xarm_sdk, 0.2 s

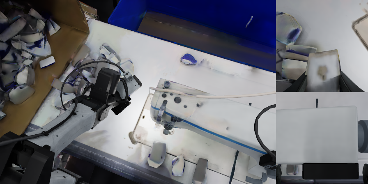R 273 -275 309, 47 0 -89, 1 -100 0, 98. L 355 201 69, 63 -10 -77, -44 -86 -25, 35. Camera 46 27 812, 40 15 -90, 36 -93 0
right.set_servo_cartesian([272.8, -274.6, 309.0, 179.9, -27.7, 0.6])
right.set_gripper_position(848)
left.set_servo_cartesian([354.8, 200.7, 69.1, -162.2, -35.6, -37.9])
left.set_gripper_position(305)

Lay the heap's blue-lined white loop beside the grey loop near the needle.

right.set_servo_cartesian([272.7, -274.6, 309.2, 179.9, -27.8, 0.6])
right.set_gripper_position(850)
left.set_servo_cartesian([352.5, 201.0, 75.6, -161.7, -36.2, -38.3])
left.set_gripper_position(273)
